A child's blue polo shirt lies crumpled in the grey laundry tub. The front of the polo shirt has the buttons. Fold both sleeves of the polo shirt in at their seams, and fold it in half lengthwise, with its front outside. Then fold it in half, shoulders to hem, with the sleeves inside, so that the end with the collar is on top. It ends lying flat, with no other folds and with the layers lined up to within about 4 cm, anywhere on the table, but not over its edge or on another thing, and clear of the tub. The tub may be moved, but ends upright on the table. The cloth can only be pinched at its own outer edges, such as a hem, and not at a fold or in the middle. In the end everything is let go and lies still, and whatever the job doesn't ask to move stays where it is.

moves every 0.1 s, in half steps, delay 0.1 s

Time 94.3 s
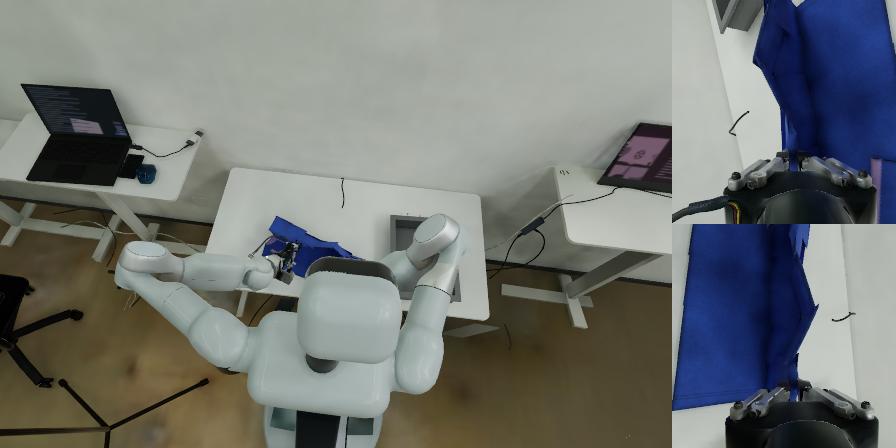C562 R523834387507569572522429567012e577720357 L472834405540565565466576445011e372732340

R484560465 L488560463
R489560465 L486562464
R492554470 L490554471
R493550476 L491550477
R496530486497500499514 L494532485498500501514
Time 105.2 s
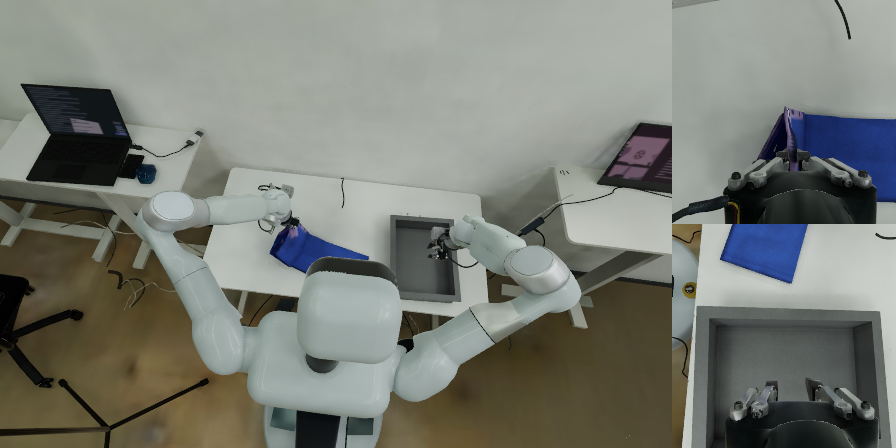C562 R593817390482596519512483598034e613679312 L465821417510597523595498468010e398695359

L573472478502496499490
L543486486
L542490485500496500490
L554488482500492500490e518524519
L573492478499494498490e520540526
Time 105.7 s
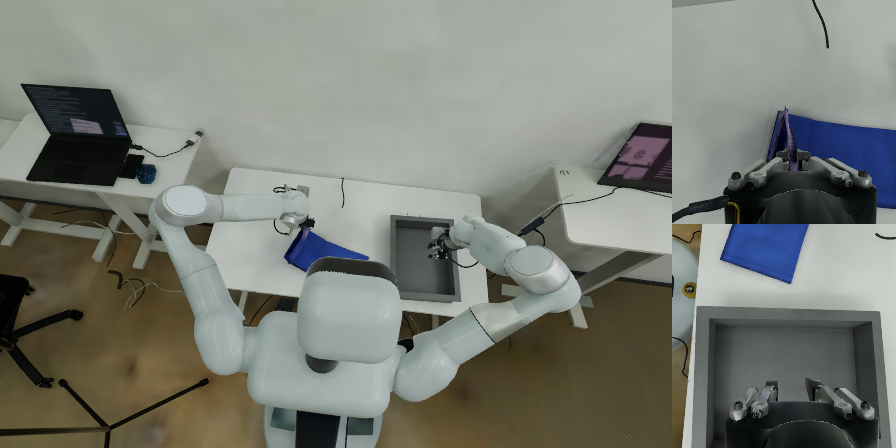C562 R593817390482596519512483598034e613679312 L479815413508597524597498474010e406693362

L573502474498494497490
L569510476499494498490
L567516477500494500490e531560528
L564522479500492500490e524580530
L572526472497492495490
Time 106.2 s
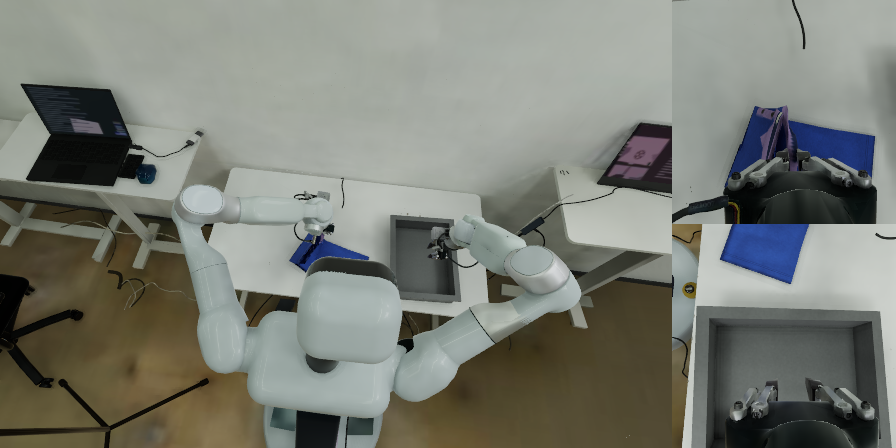C562 R593817390482596519512483598034e613679312 L495816408507597525598498480010e414703369

L567526477498494497490
L561530478500494500490e540572521
L555538479e533592517
L561546474496496498490
L557546478
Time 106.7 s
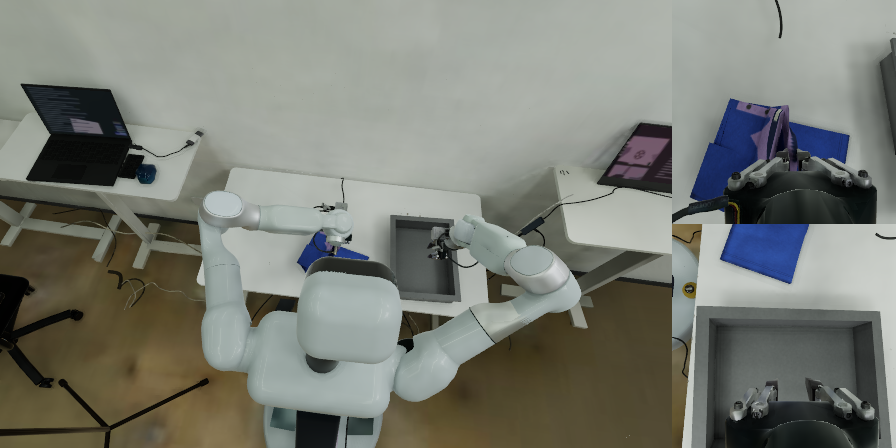C562 R593817390482596519512483598034e613679312 L511824403507596525599497486010e423720374

L554544482499496498490e540582505
L548548483e532596500
L550554475
L549552481
L543548486e539566491
